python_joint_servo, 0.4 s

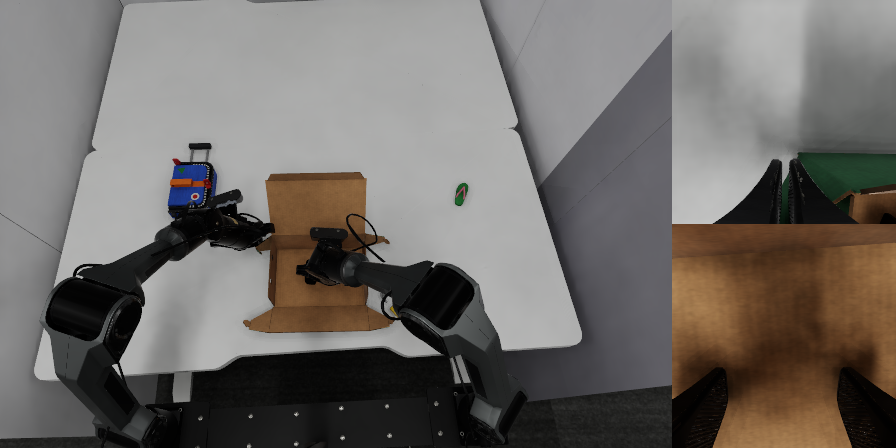R joints 48 121 -72 -19 41 68, 301 -38 16, 21 -4 -98, -12 -99 2, 60. L joints -20 109 -65 -18 29 -11, 379 129 66, 27 -29 -92, 5 -95 31, 3. Camera -21 -36 939, 44 -2 -90, -5 -100 -1
right.servo_j([0.843, 2.118, -1.265, -0.338, 0.719, 1.192])
right.gripper.move(0.060)
left.servo_j([-0.346, 1.898, -1.130, -0.318, 0.514, -0.197])
left.gripper.move(0.003)

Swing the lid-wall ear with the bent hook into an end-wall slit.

right.servo_j([0.847, 2.155, -1.253, -0.330, 0.706, 1.186])
left.servo_j([-0.378, 1.890, -1.102, -0.353, 0.544, -0.121])
left.gripper.move(0.002)
